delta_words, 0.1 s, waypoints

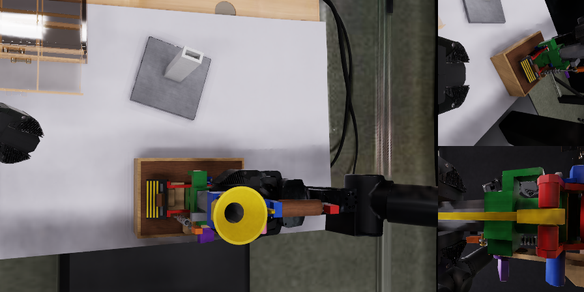R 190 611 -69, -98 -21 0, 0 2 -100, 38. L -88 672 30, 67 68 -30, -49 10 -86, 0. Camera 876, 30 95 4, 95 -30 0

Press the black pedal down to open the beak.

R right 1 down 4 tipright 1 close 38 L left 5 down 1 away 1 tipaway 0
